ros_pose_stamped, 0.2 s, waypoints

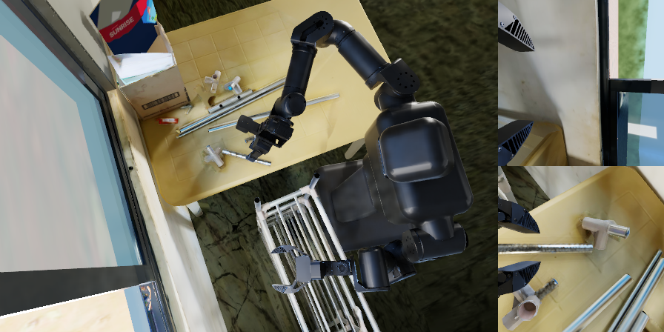R 453 -206 60, 40 2 -92, -44 -87 -21, 43. L 474 227 189, 95 -15 -28, -15 -99 2, 94. Camera 525 188 1382, -4 -25 -97, -98 17 0
right_pose: {position: {x: 0.4533, y: -0.2059, z: 0.0603}, orientation: {x: -0.948, y: 0.245, z: -0.194, w: 0.063}}
right_gripper: {position: 0.0425}
left_pose: {position: {x: 0.4745, y: 0.2273, z: 0.1892}, orientation: {x: 0.799, y: -0.054, z: 0.597, w: 0.051}}
left_gripper: {position: 0.0944}

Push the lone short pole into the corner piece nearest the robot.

right_pose: {position: {x: 0.4606, y: -0.2049, z: 0.0445}, orientation: {x: -0.949, y: 0.241, z: -0.192, w: 0.066}}
right_gripper: {position: 0.0416}
